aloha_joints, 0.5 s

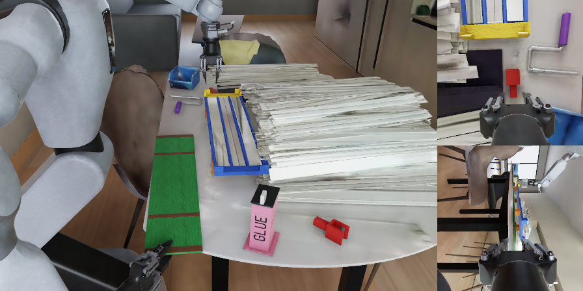R joints -46 13 -62 77 -58 10 80, 243 -298 5, 51 86 0, -1 0 100, 30. L joints 99 19 -33 -75 -19 -13 58, 381 617 56, 0 -1 -100, -100 0 0, 40. Camera 300 -928 604, 7 87 -48, 100 -7 1
[1.728, 0.324, -0.581, -1.301, -0.330, -0.229, 1.009, 0.45, -0.804, 0.233, -1.085, 1.349, -1.012, 0.181, 1.397, 0.33]

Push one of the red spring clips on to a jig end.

[1.761, 0.332, -0.600, -1.285, -0.334, -0.233, 1.000, 0.45, -0.804, 0.233, -1.085, 1.349, -1.012, 0.181, 1.397, 0.33]
